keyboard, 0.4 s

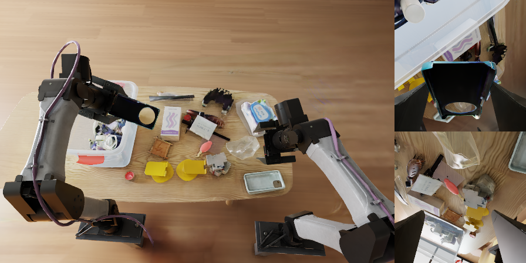R 213 683 381, -10 91 39, 10 40 -91, 87. L -262 600 482, 9 83 55, 35 -54 76, 77. Camera 865, 0 84 54, 100 0 0

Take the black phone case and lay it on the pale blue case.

R> a30 r18 w30 i7 e1 j1 L> d44 f12 w14 i3 q3 l2 x11
